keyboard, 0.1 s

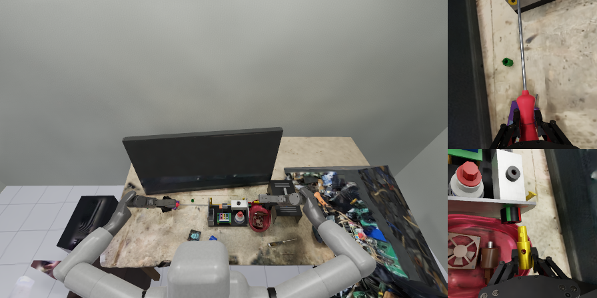R 224 1037 579, -57 74 36, 1 -43 90, 18. L -290 1070 576, 51 78 35, 0 41 -91, 21. Camera 1149, 1 72 70, 100 -1 0

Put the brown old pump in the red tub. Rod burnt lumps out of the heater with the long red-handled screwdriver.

R> x18 L> d1 x21
